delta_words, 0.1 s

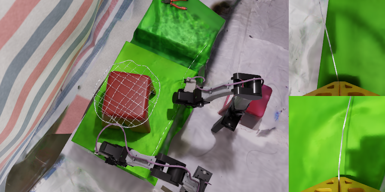R 193 1561 503, -25 83 50, 93 35 -11, 0. L -187 1570 177, -45 88 12, 30 3 95, 0. Camera 1583, 0 95 30, 100 0 0

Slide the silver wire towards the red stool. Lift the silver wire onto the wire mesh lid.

R right 9 up 6 away 19 tipaway 5 cw 1 tipright 2 close 1 L left 1 down 4 away 11 tipaway 2 cw 2 close 1
